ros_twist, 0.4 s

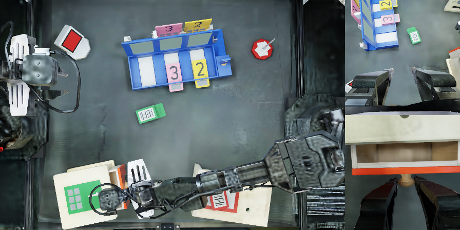R -169 108 55, -9 43 -90, 98 19 -1, 24. L 98 233 265, 0 -50 -87, -100 0 0, 29. Camera -1 1 853, 5 -2 -100, 0 -100 2

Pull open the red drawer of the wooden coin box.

right_twist: {linear: {x: 0.016, y: -0.077, z: -0.002}, angular: {x: 0.00, y: 0.00, z: 0.00}}
right_gripper: {position: 0.012}
left_twist: {linear: {x: 0.000, y: 0.000, z: 0.000}, angular: {x: 0.00, y: 0.00, z: 0.00}}
left_gripper: {position: 0.030}
